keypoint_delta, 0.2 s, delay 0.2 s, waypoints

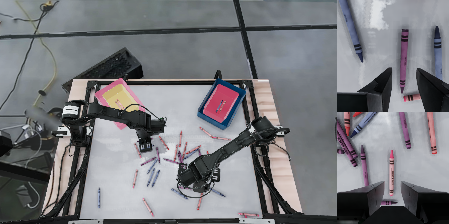R 140 993 124, 1 100 0, 99 -1 -13, 26. L -123 996 308, -1 100 0, 21 0 -98, 26. Camera 1036, 0 91 42, 100 0 0

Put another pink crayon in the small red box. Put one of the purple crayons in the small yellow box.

R500500501495500500504500499 L500499501502500495499501504
